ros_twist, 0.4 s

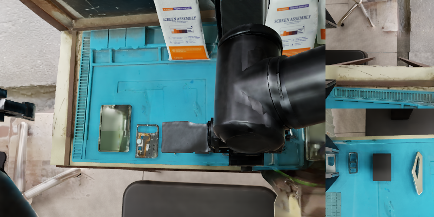R 207 -187 15, 0 1 -100, 100 0 0, 31. L 257 253 93, 0 0 -100, 0 -100 0, 77. Camera 145 -197 726, 18 23 -96, 3 -97 -23

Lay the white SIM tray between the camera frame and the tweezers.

right_twist: {linear: {x: 0.003, y: 0.000, z: -0.001}, angular: {x: 0.00, y: -0.01, z: 0.00}}
right_gripper: {position: 0.046}
left_twist: {linear: {x: 0.000, y: 0.000, z: 0.000}, angular: {x: 0.00, y: 0.00, z: 0.00}}
left_gripper: {position: 0.078}
